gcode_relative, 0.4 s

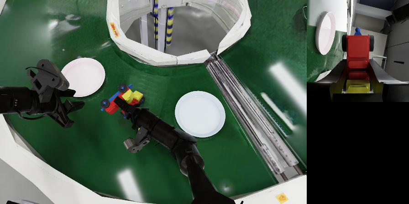R 408 69 154, 36 93 -6, -18 13 97, 31. L 365 169 204, 54 -32 -77, 57 82 6, 37. Camera 168 -115 748, 41 13 -90, 27 -96 -1

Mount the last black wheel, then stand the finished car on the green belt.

T1 G91 G1 X0.1 Y0.0 Z-0.2 A0.0 B0.0 C0.0 S0.0
T2 G91 G1 X-4.2 Y31.7 Z-60.1 A-2.4 B2.0 C14.9 S37.4
